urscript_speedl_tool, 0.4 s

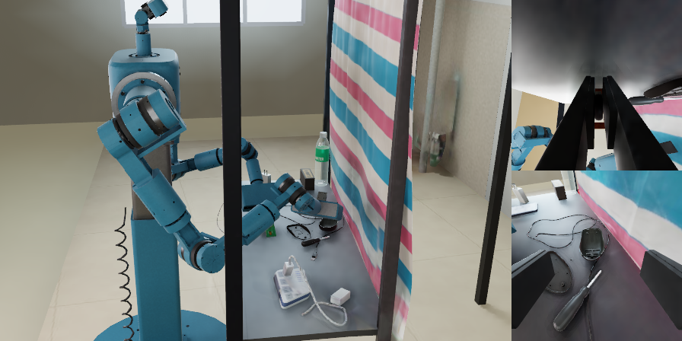R 220 768 1717, 30 47 83, 94 1 -34, 72. L 39 871 1838, 20 61 -76, 97 1 26, 6. Camera 890, 0 34 94, 100 0 0

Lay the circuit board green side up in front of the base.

speedl(in_tool([0.000, 0.000, 0.000, 0.00, 0.00, 0.00]), a=5) # right
rq_move(0) # right
speedl(in_tool([0.005, -0.002, 0.001, 0.00, -0.01, -0.02]), a=5) # left
rq_move(180) # left
